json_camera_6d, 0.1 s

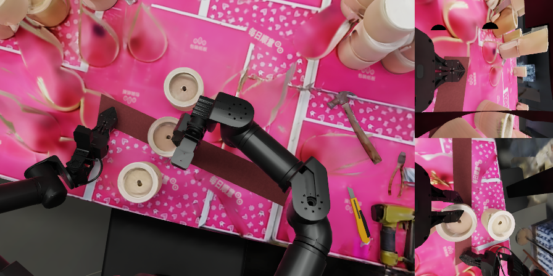R -72 20 1227, -19 30 94, -90 -42 -5, 21. L -316 -85 1337, 22 -73 64, 96 27 -2, 0. Camera 1352, 0 -4 -100
{"right": {"position": [-0.072, 0.020, 1.227], "rotation": [-0.382, 0.856, -0.347, -0.905, -0.423, -0.047], "gripper": 0.021}, "left": {"position": [-0.316, -0.085, 1.337], "rotation": [0.164, -0.622, -0.766, 0.962, 0.274, -0.016], "gripper": 0.000}}

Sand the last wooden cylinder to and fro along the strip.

{"right": {"position": [-0.078, 0.020, 1.230], "rotation": [-0.382, 0.855, -0.352, -0.904, -0.424, -0.049], "gripper": 0.000}, "left": {"position": [-0.316, -0.078, 1.343], "rotation": [0.173, -0.635, -0.753, 0.960, 0.279, -0.015], "gripper": 0.000}}
